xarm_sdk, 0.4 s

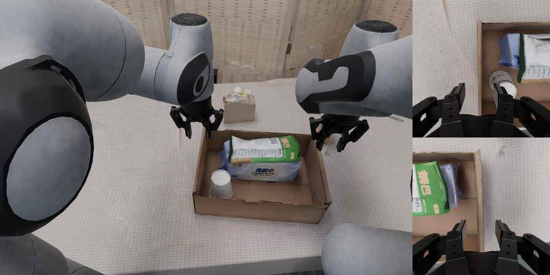R 365 -288 206, -2 -2 -100, -19 -98 2, 40. L 433 50 212, 1 0 -100, -18 -98 0, 40. Camera -112 44 825, 65 -2 -76, -7 -100 -3
right.set_servo_cartesian([364.5, -288.1, 206.0, 178.7, 1.1, -10.7])
right.set_gripper_position(402)
left.set_servo_cartesian([433.0, 50.2, 211.7, -179.8, -0.7, -10.6])
left.set_gripper_position(400)

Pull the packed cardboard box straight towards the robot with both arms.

right.set_servo_cartesian([356.2, -286.6, 223.8, 179.9, 0.0, -10.2])
right.set_gripper_position(401)
left.set_servo_cartesian([425.9, 53.5, 224.1, -179.8, 0.3, -10.4])
left.set_gripper_position(405)
